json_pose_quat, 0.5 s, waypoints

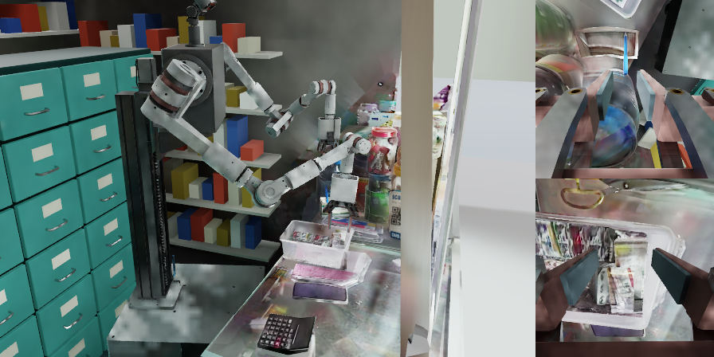R 563 -200 104, -5 1 -100, 98 -19 -5, 59. L 548 181 214, 1 -1 -100, -99 -12 -1, 27. Base. Camera 387 -1648 811, -5 94 -34, 100 5 0
{"right": {"position": [0.563, -0.200, 0.104], "rotation": [0.022, -0.772, -0.635, 0.016], "gripper": 0.059}, "left": {"position": [0.548, 0.181, 0.214], "rotation": [0.002, 0.748, -0.664, 0.007], "gripper": 0.027}, "base": [0.000, 0.000, 0.000]}

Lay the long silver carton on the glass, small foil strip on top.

{"right": {"position": [0.565, -0.200, 0.095], "rotation": [0.021, -0.773, -0.634, 0.015], "gripper": 0.060}, "left": {"position": [0.548, 0.181, 0.215], "rotation": [0.001, 0.748, -0.664, 0.008], "gripper": 0.028}}
